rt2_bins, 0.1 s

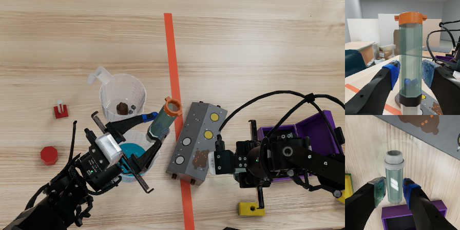R 219 -104 42, 15 11 -98, 99 0 15, 19. L 265 75 188, 51 -80 32, -84 -54 -1, 27. Camera 1 202 865, 37 -20 -91, -8 -98 18

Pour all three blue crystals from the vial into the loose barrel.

0 127 129 126 127 129 127 255 128 128 128 128 128 128 255
